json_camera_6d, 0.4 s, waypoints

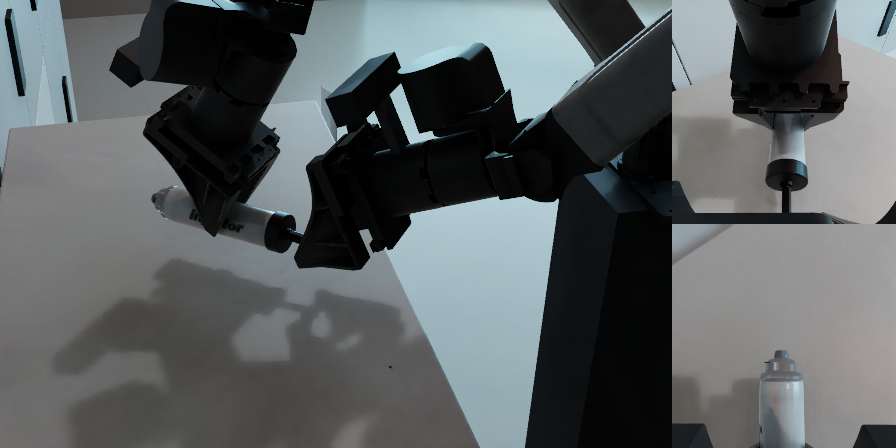R -106 -7 937, -43 61 67, 46 -49 74, 31. L -14 19 900, -82 17 54, 41 -48 77, 52. Camera 542, 0 -85 -52
{"right": {"position": [-0.106, -0.007, 0.937], "rotation": [-0.776, -0.626, 0.074, 0.462, -0.485, 0.742], "gripper": 0.031}, "left": {"position": [-0.014, 0.019, 0.900], "rotation": [-0.388, -0.862, -0.325, 0.414, -0.478, 0.774], "gripper": 0.052}}

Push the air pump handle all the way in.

{"right": {"position": [-0.106, -0.006, 0.936], "rotation": [-0.779, -0.621, 0.083, 0.460, -0.477, 0.749], "gripper": 0.000}, "left": {"position": [0.014, 0.031, 0.890], "rotation": [-0.402, -0.861, -0.311, 0.419, -0.475, 0.774], "gripper": 0.011}}
